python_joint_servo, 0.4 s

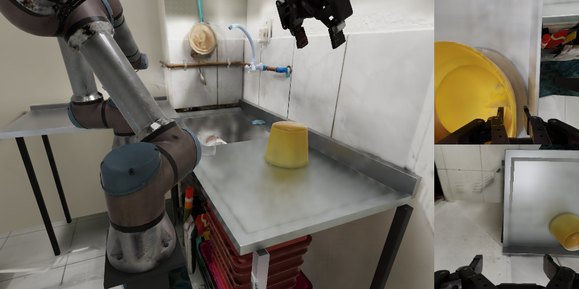R joints 45 -127 110 -95 -69 -42, 376 -347 438, 50 0 -86, -2 100 -1, 88. L joints 162 -97 133 -134 -90 -107, -1 711 116, 4 13 -99, 0 -99 -13, 31. Camera 8 -755 442, 33 87 -38, 94 -35 0
right.servo_j([0.780, -2.218, 1.918, -1.651, -1.208, -0.735])
right.gripper.move(0.088)
left.servo_j([2.824, -1.691, 2.326, -2.340, -1.572, -1.875])
left.gripper.move(0.031)

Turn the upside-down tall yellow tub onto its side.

left.servo_j([2.824, -1.717, 2.313, -2.301, -1.572, -1.876])
left.gripper.move(0.044)
